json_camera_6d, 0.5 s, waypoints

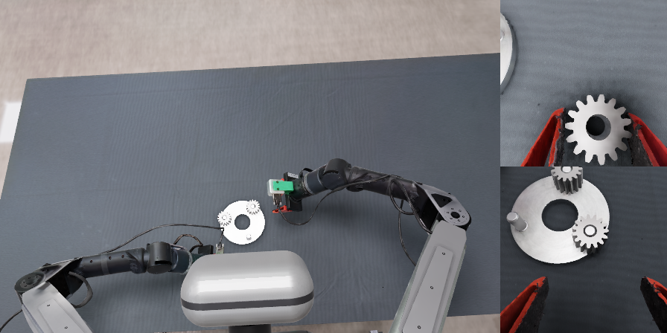R 79 98 1161, -63 33 70, -5 -92 39, 62. L -81 299 1152, 65 30 69, -1 92 -39, 42. Camera 1193, -2 -39 -92
{"right": {"position": [0.079, 0.098, 1.161], "rotation": [-0.772, -0.208, -0.600, -0.051, -0.921, 0.386], "gripper": 0.062}, "left": {"position": [-0.081, 0.299, 1.152], "rotation": [0.756, -0.252, -0.604, -0.007, 0.920, -0.391], "gripper": 0.042}}

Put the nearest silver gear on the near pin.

{"right": {"position": [0.079, 0.098, 1.161], "rotation": [-0.775, -0.205, -0.597, -0.055, -0.921, 0.387], "gripper": 0.062}, "left": {"position": [-0.070, 0.256, 1.103], "rotation": [0.756, -0.246, -0.607, -0.006, 0.924, -0.382], "gripper": 0.026}}
